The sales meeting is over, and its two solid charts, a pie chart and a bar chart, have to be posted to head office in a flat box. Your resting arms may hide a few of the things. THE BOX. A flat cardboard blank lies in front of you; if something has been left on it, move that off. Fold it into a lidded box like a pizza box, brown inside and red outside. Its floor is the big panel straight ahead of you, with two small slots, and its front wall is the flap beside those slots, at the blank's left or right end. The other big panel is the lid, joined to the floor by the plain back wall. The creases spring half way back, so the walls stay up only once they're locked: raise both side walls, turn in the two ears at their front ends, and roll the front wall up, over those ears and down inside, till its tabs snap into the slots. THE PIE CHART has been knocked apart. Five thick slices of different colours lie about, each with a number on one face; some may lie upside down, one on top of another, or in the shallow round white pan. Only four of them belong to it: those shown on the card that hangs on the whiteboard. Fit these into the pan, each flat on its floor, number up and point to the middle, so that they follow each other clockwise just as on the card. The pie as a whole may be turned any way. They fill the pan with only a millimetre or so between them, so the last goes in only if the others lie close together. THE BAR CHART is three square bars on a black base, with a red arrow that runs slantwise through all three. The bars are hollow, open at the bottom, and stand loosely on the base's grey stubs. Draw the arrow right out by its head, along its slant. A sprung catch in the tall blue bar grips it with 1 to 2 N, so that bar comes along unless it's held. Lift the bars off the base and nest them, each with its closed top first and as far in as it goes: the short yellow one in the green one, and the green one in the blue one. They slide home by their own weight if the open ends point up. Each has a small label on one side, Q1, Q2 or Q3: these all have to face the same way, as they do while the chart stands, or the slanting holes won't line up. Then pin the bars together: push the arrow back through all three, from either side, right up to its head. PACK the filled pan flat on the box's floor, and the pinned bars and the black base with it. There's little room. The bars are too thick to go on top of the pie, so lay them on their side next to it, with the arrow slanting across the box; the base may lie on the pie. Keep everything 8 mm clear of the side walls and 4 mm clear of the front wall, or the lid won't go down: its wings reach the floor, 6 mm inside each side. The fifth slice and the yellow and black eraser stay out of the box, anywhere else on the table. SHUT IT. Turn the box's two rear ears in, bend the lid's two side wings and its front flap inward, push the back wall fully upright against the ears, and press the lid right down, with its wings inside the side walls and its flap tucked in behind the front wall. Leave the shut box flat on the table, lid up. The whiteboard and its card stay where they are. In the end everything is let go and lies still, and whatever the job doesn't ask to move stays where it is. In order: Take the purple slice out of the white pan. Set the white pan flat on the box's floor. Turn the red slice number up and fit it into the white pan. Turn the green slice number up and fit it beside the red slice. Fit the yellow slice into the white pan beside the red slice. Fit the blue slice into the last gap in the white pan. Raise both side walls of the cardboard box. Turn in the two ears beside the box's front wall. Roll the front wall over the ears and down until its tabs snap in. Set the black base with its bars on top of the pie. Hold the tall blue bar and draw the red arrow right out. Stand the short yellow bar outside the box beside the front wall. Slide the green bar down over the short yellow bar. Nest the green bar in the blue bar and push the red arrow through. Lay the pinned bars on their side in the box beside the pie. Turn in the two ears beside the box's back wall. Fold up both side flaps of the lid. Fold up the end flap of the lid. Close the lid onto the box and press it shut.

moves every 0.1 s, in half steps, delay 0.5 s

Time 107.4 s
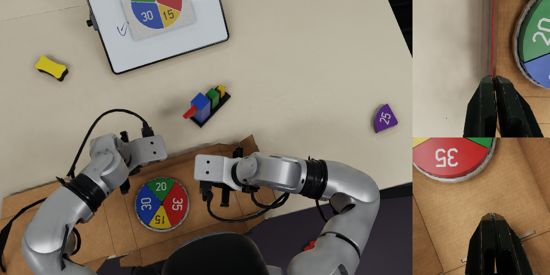C573 R502724299447585504507499600000e562680284 L463723306513599506528502404003e442664265

L501504496
L501504496
L501504498
L501504498
L501504498
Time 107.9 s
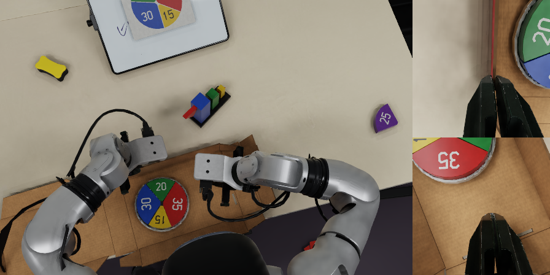C573 R502722299448585504507499600000e562679285 L463723306513599506528502404003e442664265

L501504498
L501504498
L501504498
L501504498
R518490522498498499500
R537480544499494498500 L502502499
R540478554501492496500 L502500499
R539480551501490498500 L509500505
R543480552501490498500 L517500511
R544480555501490496500 L518500516
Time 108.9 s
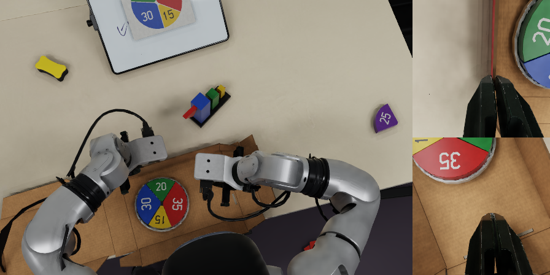C573 R502721299447585503507501600000e563678285 L463723306513599506528502404003e442664265

R544480555501490496500 L520500516498496499498
R549478558502490494500 L522500519
R550480557502492494500 L522500519
R550478557502492494500 L522500519
R550480557502492494500 L522500519500496500498
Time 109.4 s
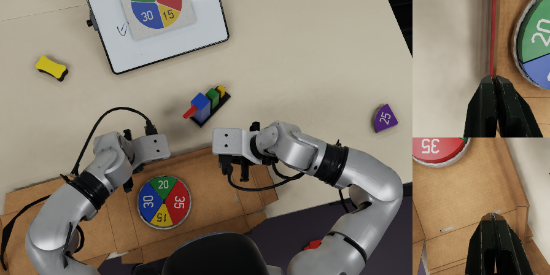C573 R511716310449586500502501600000e567669284 L465723307512599506528502404003e444664266

R547482553502492494500 L520500518
R533490535502494494500 L511500514
R528508527501496496500 L513500514
R521518521 L514500515500498500498
R519522520501498496500 L516500517
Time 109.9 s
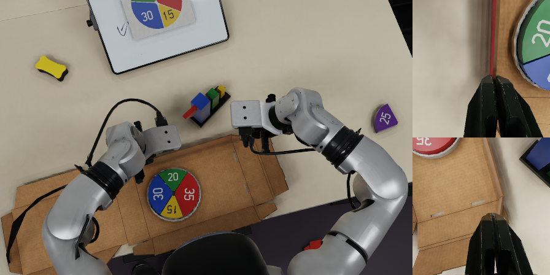C573 R520710321450587497495501600000e567664285 L470723312513599506529502404003e449665270

R518522516 L513500512
R514518510 L508498509
R511512505 L503498503
R506508502 L500500500
R504506499 L501500496
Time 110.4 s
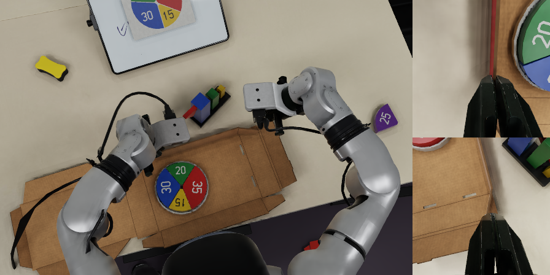C573 R526710329451587496492500600000e564664287 L474723315513599506530502405003e454665273

R504506499 L502500492
R504504499 L501502488
R504504499 L505502485
L504502480
L504504480
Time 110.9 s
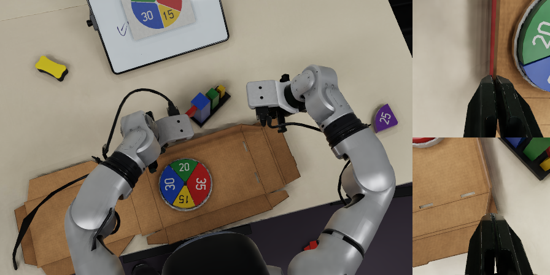C573 R528712331452588496492500600000e563665288 L475723317513599506531502405003e457666273

Re498488501 L503504484
Re498488501 L503502488494496498498
R496498499 L503502488494498498498
L503502490494498498498
R499496502 L503502490
